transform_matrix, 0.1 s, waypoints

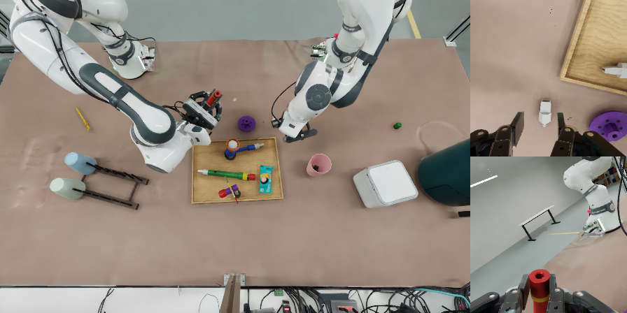R 334 -56 240, -87 47 -16, 49 74 -45, 24. L 373 212 89, -29 -9 -95, 31 -95 -1, 40. Camera 829 28 933, -34 -2 -94, 0 100 -2
right matrix: 0.094 0.489 -0.867 0.334 0.473 0.744 0.471 -0.056 0.876 -0.455 -0.161 0.240; gripper: 0.024
left matrix: 0.905 0.310 -0.292 0.373 0.298 -0.951 -0.086 0.212 -0.305 -0.009 -0.952 0.089; gripper: 0.040

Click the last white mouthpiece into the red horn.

right matrix: 0.147 0.473 -0.869 0.342 0.432 0.759 0.486 -0.051 0.890 -0.447 -0.093 0.248; gripper: 0.000
left matrix: 0.912 0.251 -0.324 0.353 0.237 -0.968 -0.082 0.205 -0.334 -0.002 -0.942 0.087
